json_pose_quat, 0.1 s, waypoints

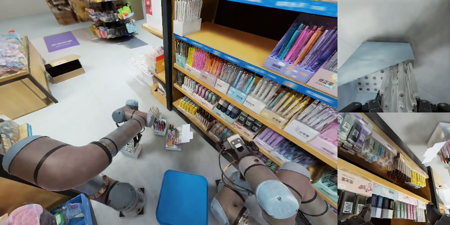R 150 -230 423, 86 -12 -50, 11 99 -5, 88. L 322 312 133, -47 17 -86, -34 -94 0, 47. Camera -129 68 966, 65 -4 -76, -9 -100 -3
{"right": {"position": [0.150, -0.230, 0.423], "rotation": [0.499, 0.037, 0.864, -0.049], "gripper": 0.088}, "left": {"position": [0.322, 0.312, 0.133], "rotation": [0.046, -0.951, 0.168, 0.256], "gripper": 0.047}}

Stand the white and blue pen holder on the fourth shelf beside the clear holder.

{"left": {"position": [0.322, 0.313, 0.128], "rotation": [0.044, -0.952, 0.165, 0.255], "gripper": 0.067}}
